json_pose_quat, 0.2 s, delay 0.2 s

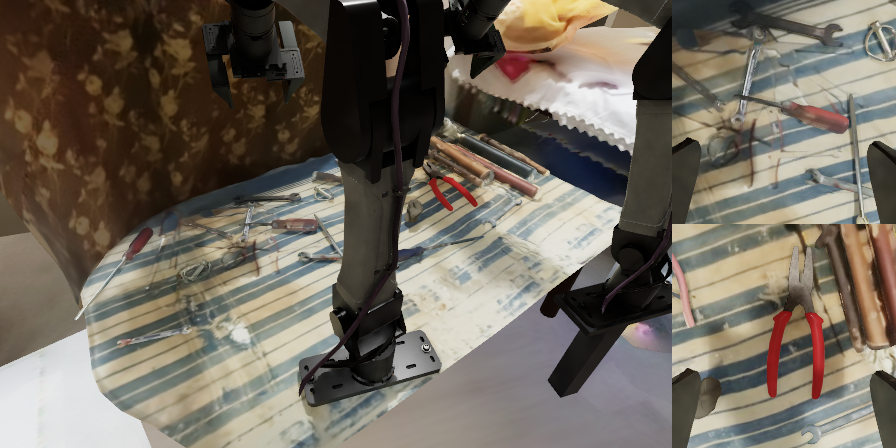R 414 -82 268, 64 0 -77, 2 -100 2, 87. L 372 311 277, 66 0 -75, 0 -100 0, 87. Camera -286 367 523, 75 -22 -63, -28 -96 0
{"right": {"position": [0.414, -0.082, 0.268], "rotation": [0.006, 0.941, 0.014, 0.338], "gripper": 0.087}, "left": {"position": [0.372, 0.311, 0.277], "rotation": [0.001, -0.936, 0.003, -0.353], "gripper": 0.087}}

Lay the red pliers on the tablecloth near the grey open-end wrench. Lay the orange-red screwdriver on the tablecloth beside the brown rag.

{"right": {"position": [0.430, -0.067, 0.275], "rotation": [0.007, 0.931, -0.001, 0.365]}, "left": {"position": [0.374, 0.312, 0.277], "rotation": [0.000, -0.935, 0.005, -0.355]}}
